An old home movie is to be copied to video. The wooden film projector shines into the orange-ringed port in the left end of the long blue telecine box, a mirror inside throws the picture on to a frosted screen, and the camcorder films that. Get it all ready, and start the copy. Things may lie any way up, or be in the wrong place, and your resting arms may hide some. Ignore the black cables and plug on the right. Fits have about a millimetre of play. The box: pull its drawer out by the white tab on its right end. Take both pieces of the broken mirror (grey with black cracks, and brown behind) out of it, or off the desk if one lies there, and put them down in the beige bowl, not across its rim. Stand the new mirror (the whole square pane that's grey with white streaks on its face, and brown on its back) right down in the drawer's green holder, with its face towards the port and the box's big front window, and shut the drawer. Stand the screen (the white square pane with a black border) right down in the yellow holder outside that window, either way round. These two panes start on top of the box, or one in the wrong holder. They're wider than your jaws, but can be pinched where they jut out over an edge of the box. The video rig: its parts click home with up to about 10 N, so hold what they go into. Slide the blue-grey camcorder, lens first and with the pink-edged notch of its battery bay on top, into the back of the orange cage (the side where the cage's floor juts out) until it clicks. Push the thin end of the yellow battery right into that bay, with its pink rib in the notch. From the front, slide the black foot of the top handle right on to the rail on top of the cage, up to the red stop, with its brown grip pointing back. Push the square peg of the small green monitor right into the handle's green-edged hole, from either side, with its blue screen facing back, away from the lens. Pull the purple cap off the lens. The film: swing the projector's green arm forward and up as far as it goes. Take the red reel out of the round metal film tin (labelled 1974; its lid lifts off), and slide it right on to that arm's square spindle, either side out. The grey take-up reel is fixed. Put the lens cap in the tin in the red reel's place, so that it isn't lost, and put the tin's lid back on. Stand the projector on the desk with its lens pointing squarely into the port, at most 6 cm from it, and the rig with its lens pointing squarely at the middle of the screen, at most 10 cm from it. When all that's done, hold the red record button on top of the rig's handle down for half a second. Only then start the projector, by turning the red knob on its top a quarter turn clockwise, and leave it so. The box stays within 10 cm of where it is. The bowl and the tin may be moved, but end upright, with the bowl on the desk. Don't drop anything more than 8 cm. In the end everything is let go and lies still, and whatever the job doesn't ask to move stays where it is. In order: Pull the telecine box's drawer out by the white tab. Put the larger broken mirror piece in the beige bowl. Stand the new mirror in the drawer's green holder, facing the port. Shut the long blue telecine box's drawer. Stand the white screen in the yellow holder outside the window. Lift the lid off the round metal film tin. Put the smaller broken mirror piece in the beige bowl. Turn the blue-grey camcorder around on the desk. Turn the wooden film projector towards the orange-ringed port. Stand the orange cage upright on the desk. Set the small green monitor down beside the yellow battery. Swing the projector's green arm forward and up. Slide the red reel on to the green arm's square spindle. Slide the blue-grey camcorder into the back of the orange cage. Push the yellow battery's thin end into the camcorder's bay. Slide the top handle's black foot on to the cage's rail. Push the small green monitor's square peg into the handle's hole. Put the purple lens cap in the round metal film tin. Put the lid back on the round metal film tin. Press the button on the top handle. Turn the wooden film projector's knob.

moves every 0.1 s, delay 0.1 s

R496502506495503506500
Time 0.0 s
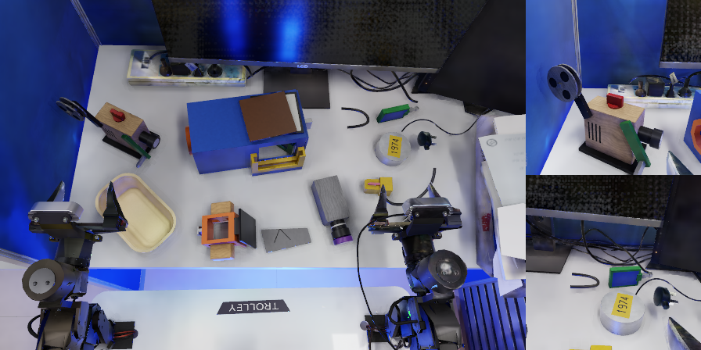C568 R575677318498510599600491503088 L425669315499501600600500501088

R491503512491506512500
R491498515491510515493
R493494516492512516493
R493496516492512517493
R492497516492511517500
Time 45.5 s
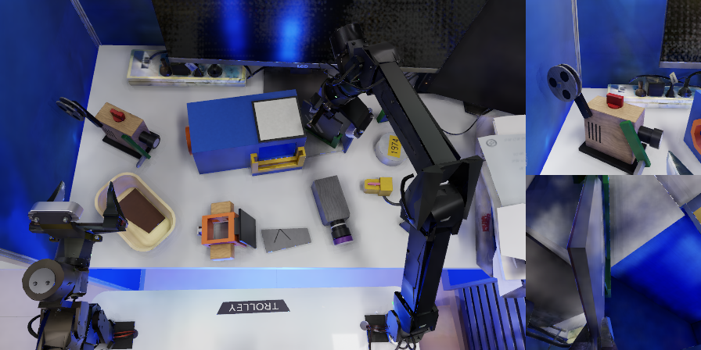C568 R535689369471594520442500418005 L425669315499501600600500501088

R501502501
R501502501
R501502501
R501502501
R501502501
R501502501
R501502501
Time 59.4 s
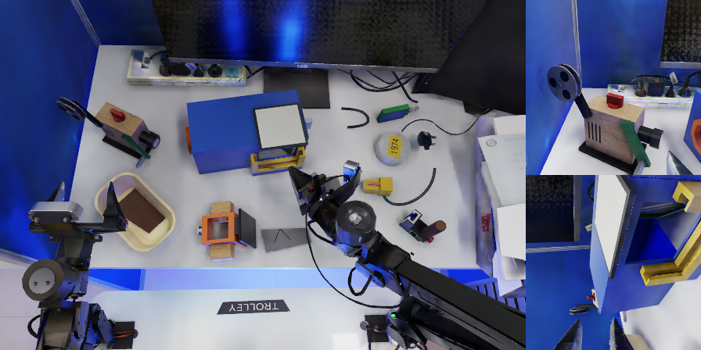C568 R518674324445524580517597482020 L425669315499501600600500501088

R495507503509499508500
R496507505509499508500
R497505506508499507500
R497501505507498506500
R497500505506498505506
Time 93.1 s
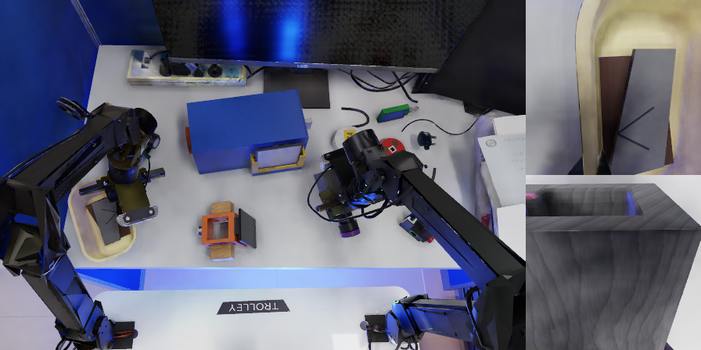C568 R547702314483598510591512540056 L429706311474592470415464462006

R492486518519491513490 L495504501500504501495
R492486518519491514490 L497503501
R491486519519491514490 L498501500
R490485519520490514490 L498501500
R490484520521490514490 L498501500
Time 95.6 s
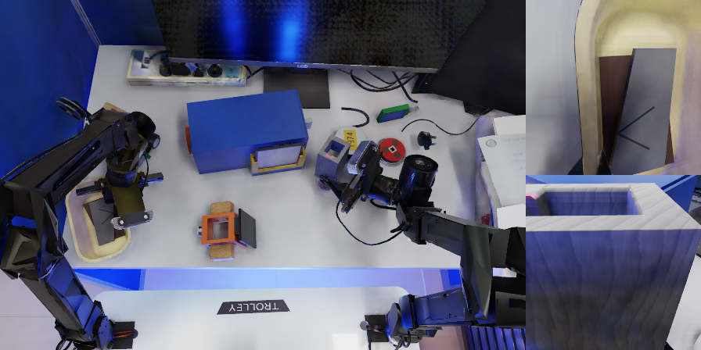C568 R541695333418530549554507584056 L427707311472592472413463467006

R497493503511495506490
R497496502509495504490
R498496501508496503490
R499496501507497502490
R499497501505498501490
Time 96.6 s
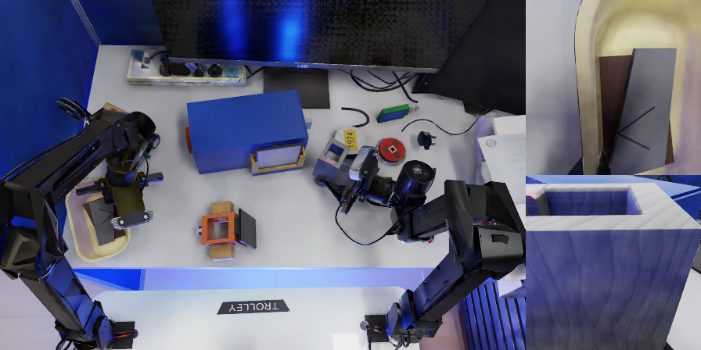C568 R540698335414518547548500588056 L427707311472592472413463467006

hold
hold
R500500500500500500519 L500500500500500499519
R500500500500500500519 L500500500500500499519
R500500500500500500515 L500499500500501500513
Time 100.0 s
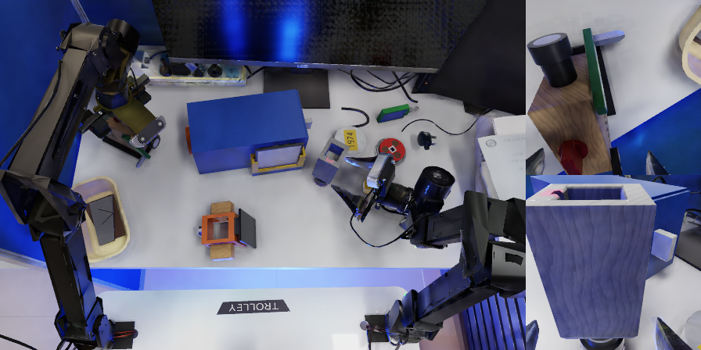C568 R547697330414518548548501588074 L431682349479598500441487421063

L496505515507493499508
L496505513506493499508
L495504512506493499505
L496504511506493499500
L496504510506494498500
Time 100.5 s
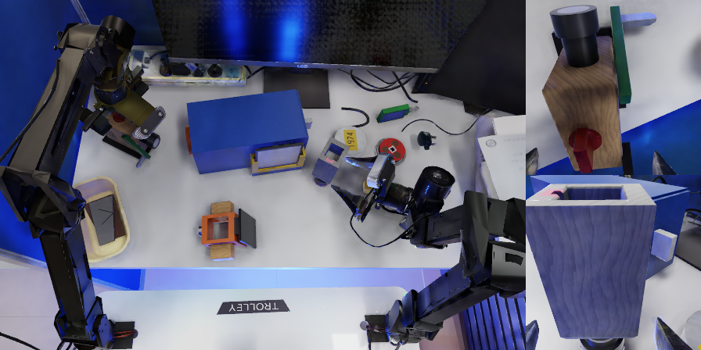C568 R547696330414518548548501588074 L429684354480598505448493415071

L496503510506494498500
L497501510506495499500
L499500507504496499500
L500499505503498499500
L500499504503498499500
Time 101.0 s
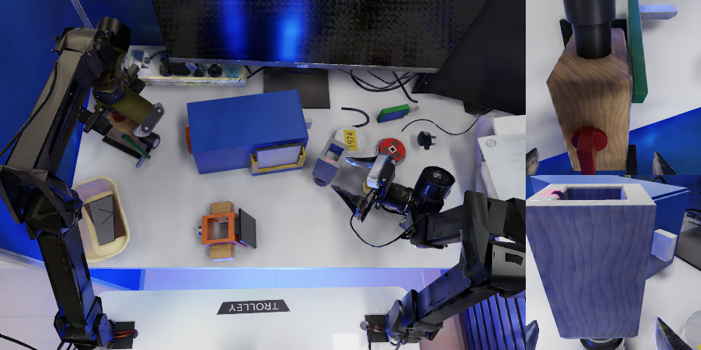C568 R547696330414518547548501588074 L428686356480598508453497412071

L500499505503499499500
L500498505503499499500
L500499503
hold
hold
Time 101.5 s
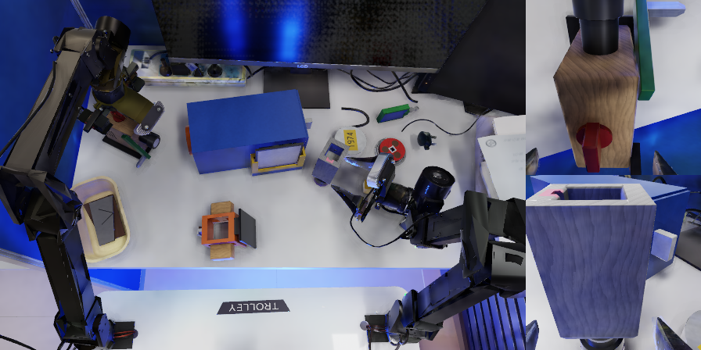C568 R547697330414518547548501588074 L428685357481598510454500411071

hold
hold
L497515500
L495530501500499500500
L496524503
L498516505
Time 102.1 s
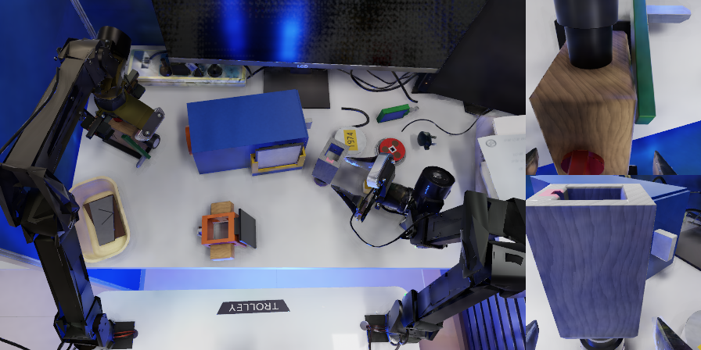C568 R547697330414518547548501588074 L426692356481598509455499411071

L498516504
L498513502
L498507502
L499504502499501500460
L500503500499501500460
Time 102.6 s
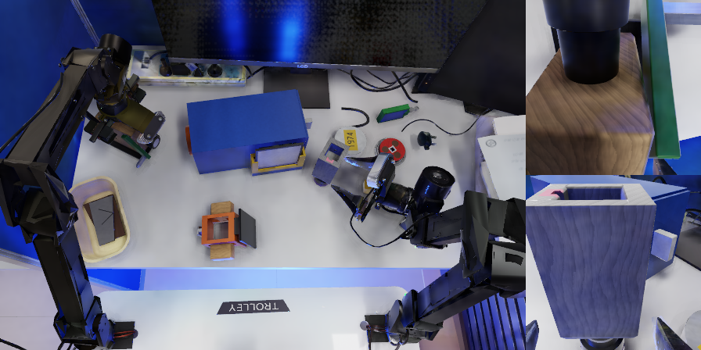C568 R547696330414518547548501588074 L426697357481598511456501410065

L500503500499501500460
L500503499499501500460
L501503499499501500460
L501503499499501500460
L501496499499500500490
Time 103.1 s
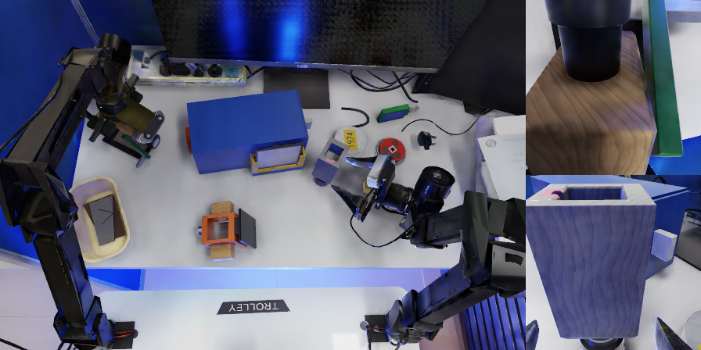C568 R547696330414518547548501588074 L425696358481598511456501410050

L501488498499499500490
L502487493499492500490
L503486489500485500490
L503486486502480500490
L505485484502478501490
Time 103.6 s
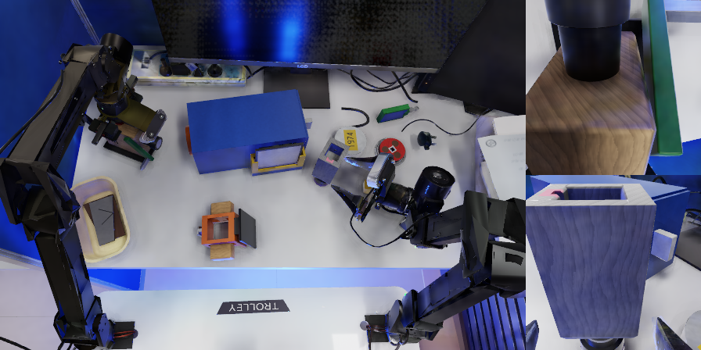C568 R547696330414518547548501588074 L427696354482598505465498406050

L505486481502477501490
L505488480503477502490
L504492481503477502490
L502493485503479502490
L500493491503485502490
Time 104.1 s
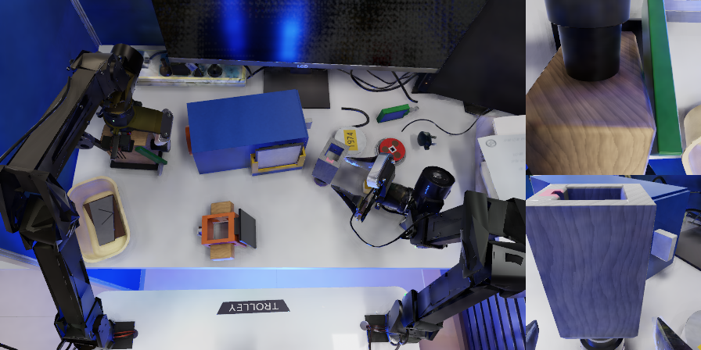C568 R547696330414518547548501588074 L432695346482598498497497400050

L499495495503489503490
L499497497503491503490
L498499498503492503490
L498499498502494502490
L497500498501496501490
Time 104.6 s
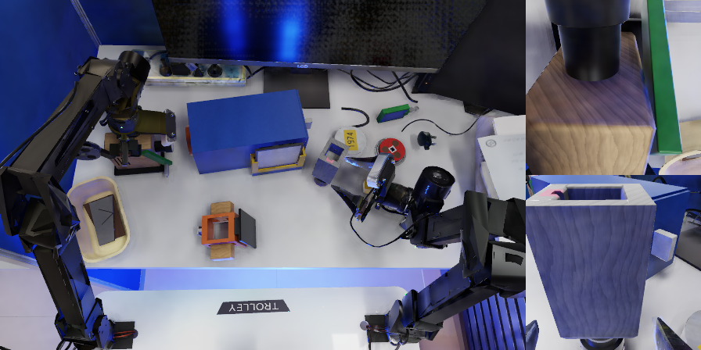C568 R547696330414518547548501588074 L433696344480598497511500401050

L497502498
L497504498
L497505498
L497505498
L497504498
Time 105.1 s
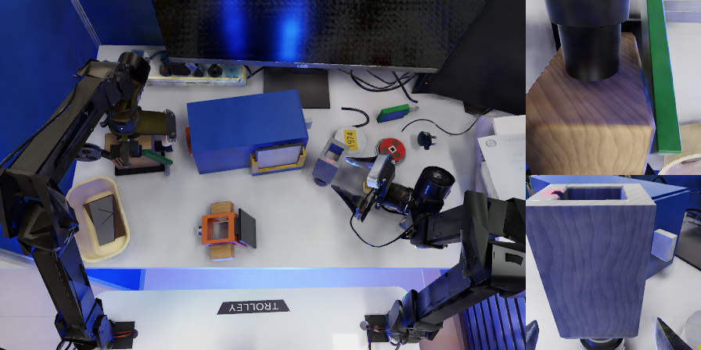C568 R547696330414518547548501588074 L433696344480598499512501401050

L497504498
L497504498
L497505498
L497505498
L497504499
L497504499
L498499499
L499494500500498500490
L498495499500497500490
L498497500501496500490
L498497500500496500490
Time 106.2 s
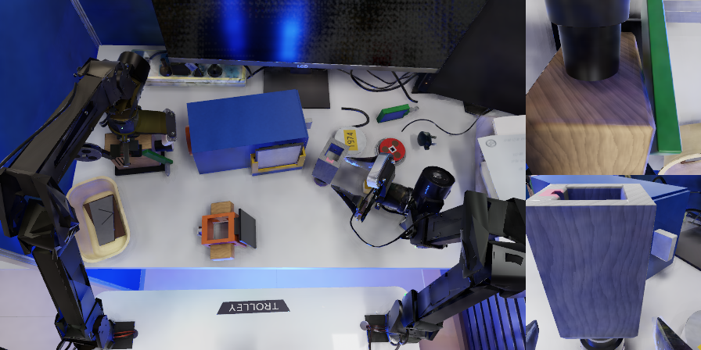C568 R547696330414518547548501588074 L433696344480598498513501401050

L498497499500497501490
L498498499
L498499499
L498501499
L498502499
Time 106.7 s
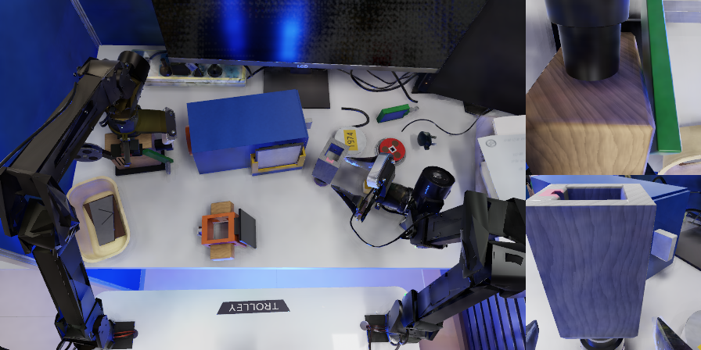C568 R547696330414518547548501588074 L433696344480598498515501401050

L498502499500499500517
L498502499500499500517
L498501499500499501514
hold
hold
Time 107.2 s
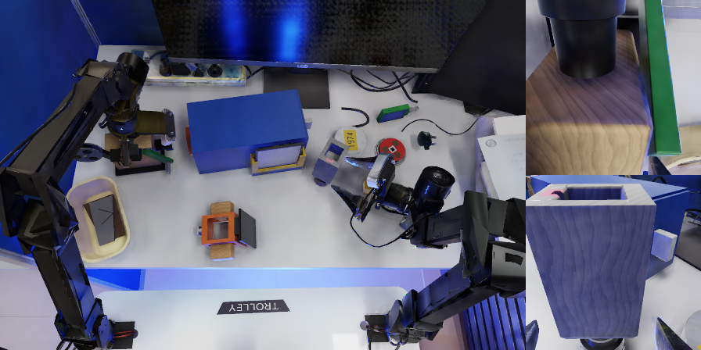C568 R547696330414518547548501588074 L433697344480598497516500401066

hold
hold
L504479501
L508459500
L512462497500500494500
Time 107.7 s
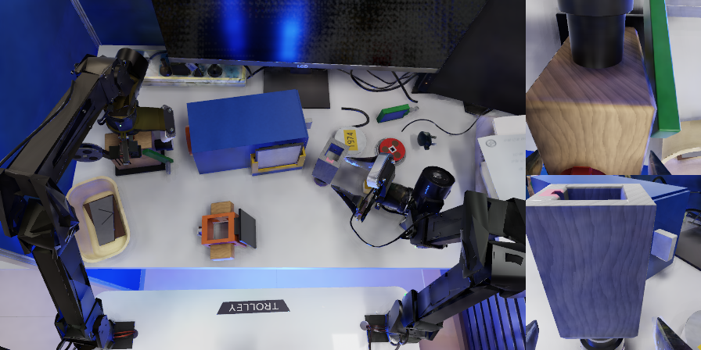C568 R547696330414518547548501588074 L433692345480598499516503401066

L513476494498500489500
L518486489499500483505
L522488485501501480505
L525493478502502478505
L527498475503502477500
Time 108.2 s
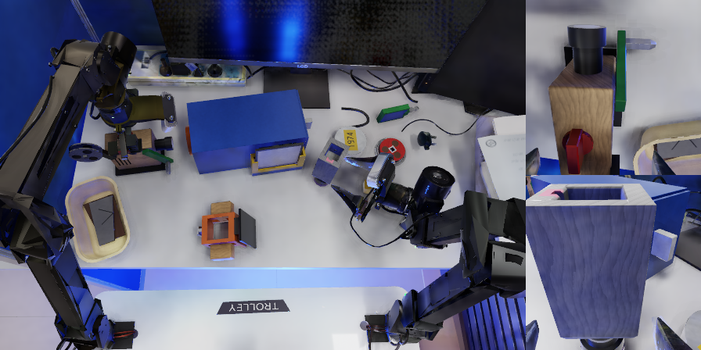C568 R547696330414518547548501588074 L441681341501600500517500401071

L527503473503502479500
L526506473503503480500
L521505480503502484500
L521507480503503485506
L522510477503503485506
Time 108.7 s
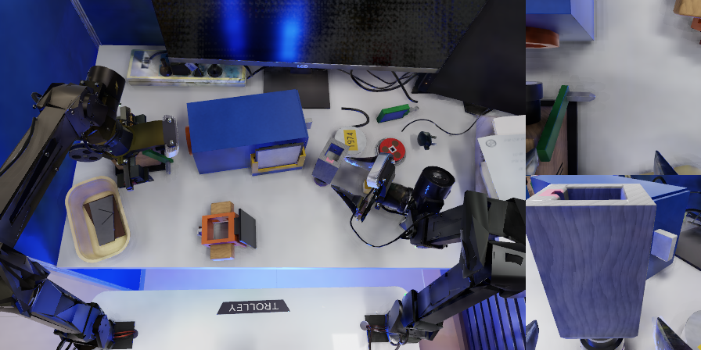C568 R547696330414518547548501588074 L452683327529596503515499401074

L522511475502503484500
L522512476503503484500
L522513476503503484500
L523513475503503484500
L523515476503503483506
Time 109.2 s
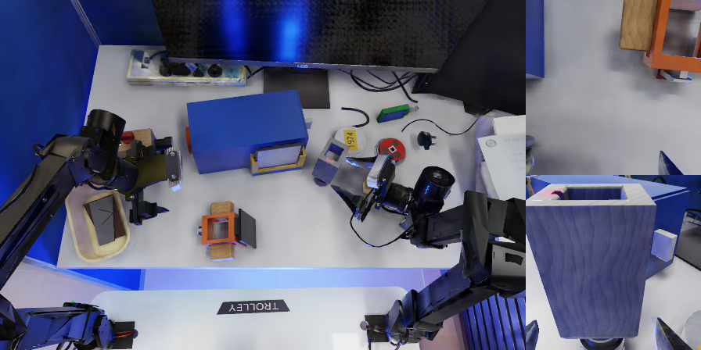C568 R547696330414518547548501588074 L460691314548587505512499401078

L522516478502504483506
L520514482502504485500
L516508488502503489500
L514506491502502490500
L512506492502502490500
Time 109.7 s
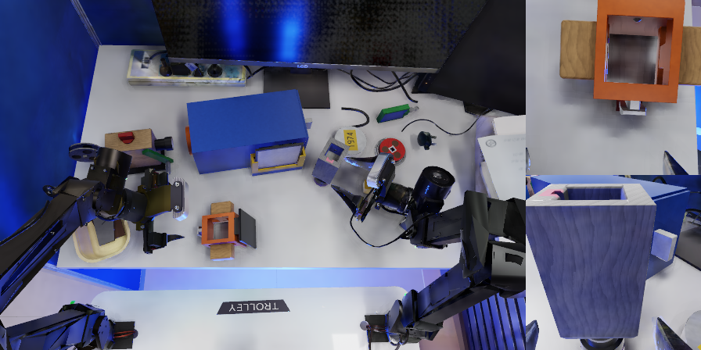C568 R547696330414518547548501588074 L467698304564577505507500400083

L511506492501502491500
L510504494501502492500
L509503495501502493500
L508502496501502494500
L508501496501502494500
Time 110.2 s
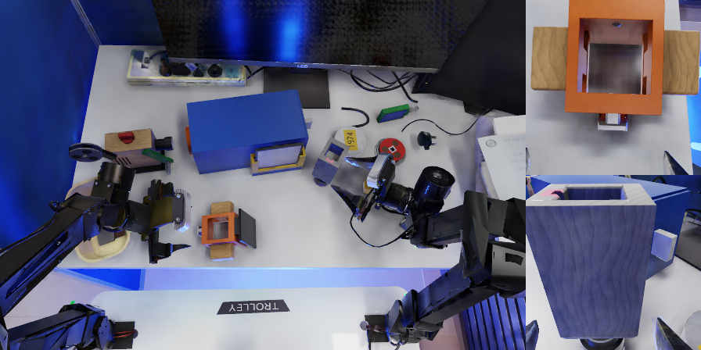C568 R547696330414518547548501588074 L470702300570571504505501400083

L508502496500502494500
L507502495500502494500
L506501497500501495500
L505499498500501496500
L504498499500501497500
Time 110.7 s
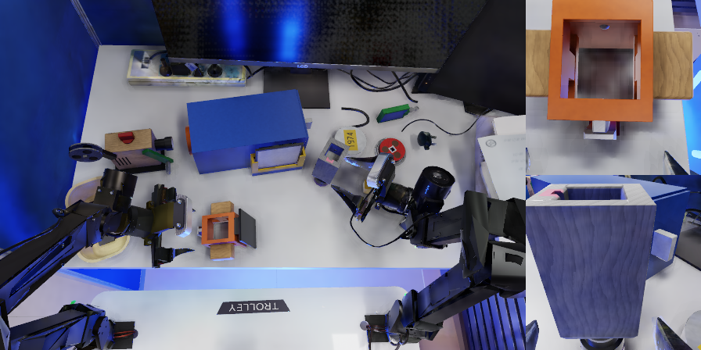C568 R547696330414518547548501588074 L472704299573568504504502400083

L504498499500501497500
L503498499500501497500
L503497499
L502498499
hold
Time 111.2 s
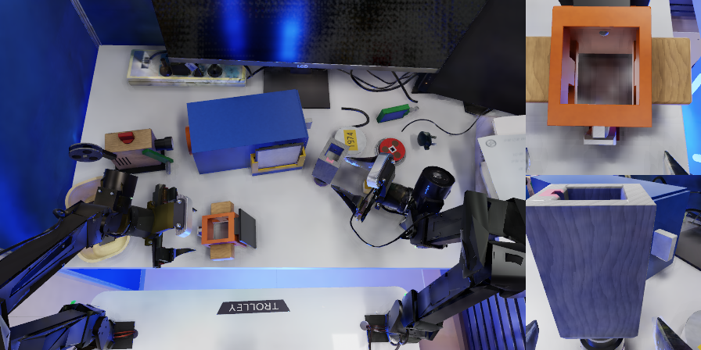C568 R547696330414518547548501588074 L473703299575566504504502400083

hold
hold
R502493498 L512509499
R504485497 L524518499499500499500
R504488497 L519515502
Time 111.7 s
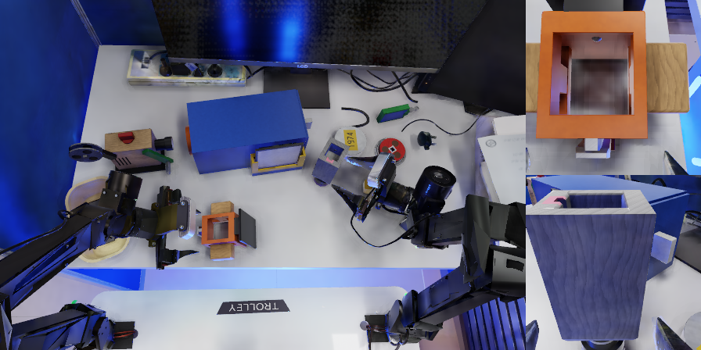C568 R548695330414518548548500587074 L476705297576565502502501400083

R506493498495501502500 L513511506501497501500
R508494498491503503500 L512511505501497501500
R512491499486505505500 L509510503
R514492499482507508500 L504505504
R515494499479508509500 L501502504501498501460
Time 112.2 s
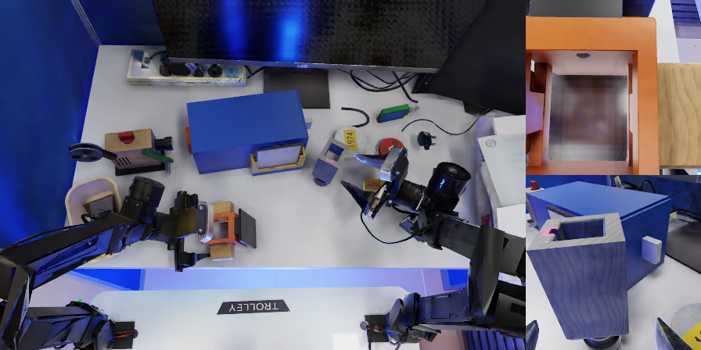C568 R552689330416520550553511584074 L483710298576564502503500400083

R515494500479508510500 L499502503501499501460
R514494500480508510500 L499502503501499502460
R514494500480509510500 L499502502501499502460
R514493501480509510500 L498502502500499502460
R514494502480510510500 L498502502501499502460
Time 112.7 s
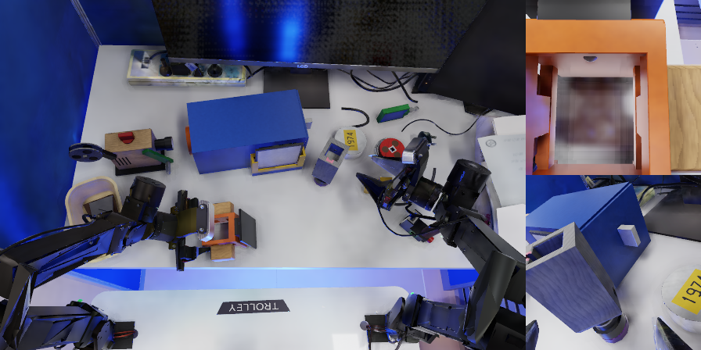C568 R559685330420525555560543568074 L483710298577564503503500400062

R514496503481510509500 L498502502
R514496503481510509500 L498502502
R513496504481511509500 L498491502500499501490
R513496504481511510500 L499480501
R513496505482512510500 L500480498494496499490
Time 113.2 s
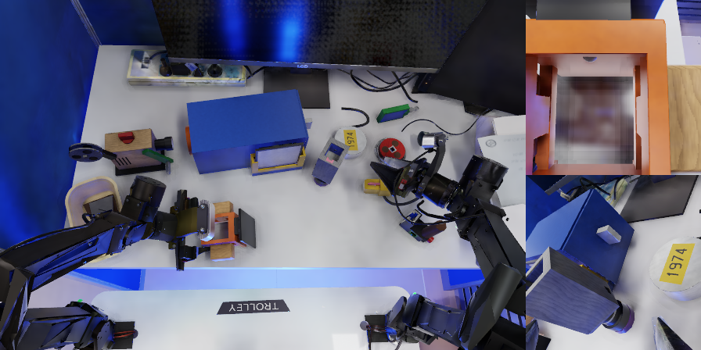C568 R565682332425532558561568541074 L482710298574567504505501400062

R513496504482512510500 L504480495488493494490
R512497505482512510505 L506482495484491493490
R512497505482512510505 L507480495483490492490
R512497506483512510500 L509479494482490491490
R512498506483512510500 L510478493482490490490
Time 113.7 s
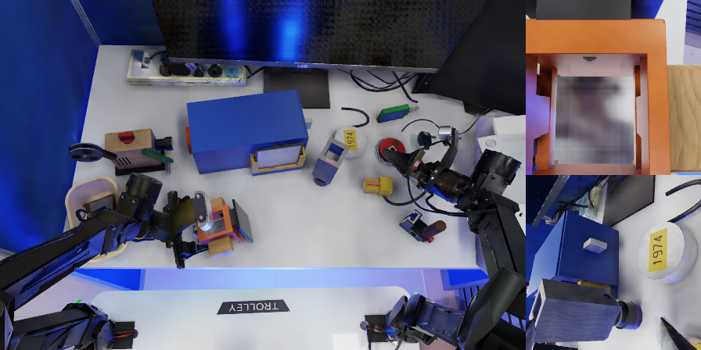C568 R571680335431538562554583510078 L481706298572570503522482404062

R511499507483513510500 L511476493482490490490
R511499507483513510500 L512475493482490490490
R511499508483514510500 L512475493482490490490
R510500508484514511500 L513475492481491490490
R510501508484514511500 L513475492481491491490
